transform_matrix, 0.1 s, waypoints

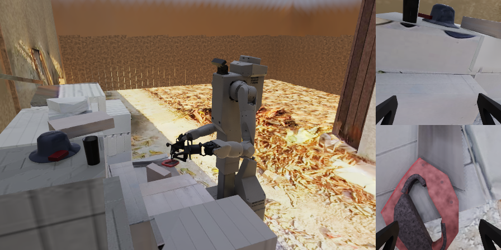R 440 -305 95, 48 -14 -86, -28 -96 -1, 89. L 689 524 571, 97 -23 -1, -22 -96 19, 89. Base. Camera 1090 1732 1193, -35 -87 -34, -93 37 0
right matrix: 0.828 -0.283 0.485 0.440 -0.247 -0.959 -0.138 -0.305 0.504 -0.005 -0.864 0.095; gripper: 0.089
left matrix: 0.050 -0.224 0.973 0.689 0.188 -0.955 -0.229 0.524 0.981 0.194 -0.006 0.571; gripper: 0.089
base: 0.000 0.000 0.000

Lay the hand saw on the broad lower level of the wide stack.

right matrix: 0.825 -0.275 0.493 0.440 -0.238 -0.961 -0.138 -0.304 0.512 -0.004 -0.859 0.095
left matrix: 0.057 -0.222 0.973 0.689 0.181 -0.956 -0.229 0.523 0.982 0.189 -0.014 0.572
base: 0.019 -0.006 -0.002
